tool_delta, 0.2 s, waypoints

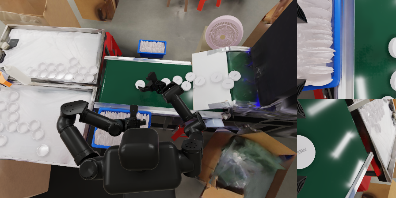R -77 1174 593, -72 53 45, 59 14 79, 94. L -105 1161 294, 4 91 42, 100 0 -10, 94. Camera 1245, -2 93 36, 100 2 0

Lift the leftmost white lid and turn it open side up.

R488504530493489488500 L500500500
